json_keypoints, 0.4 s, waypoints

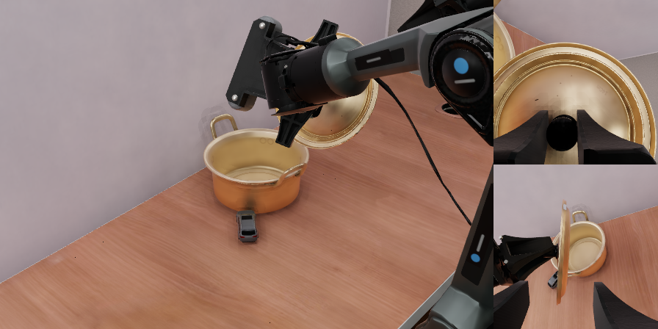R 240 -119 291, 74 28 -61, -1 -91 -42, 50. L 349 -38 213, 45 -77 -45, -3 -52 86, 23. Camera -174 643 615, 59 -61 -53, -73 -68 -2
{"right": {"points": [150.4, -152.6, 364.0, 239.9, -87.5, 305.8, 239.3, -151.2, 276.1]}, "left": {"points": [294.4, 54.4, 266.8, 348.2, -49.0, 231.1, 349.4, -26.8, 194.4]}}

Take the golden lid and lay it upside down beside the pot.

{"right": {"points": [153.9, -146.2, 370.6, 239.5, -75.8, 313.0, 241.0, -138.0, 281.4]}, "left": {"points": [282.7, 53.7, 269.7, 336.3, -47.8, 233.4, 336.9, -39.1, 215.4]}}
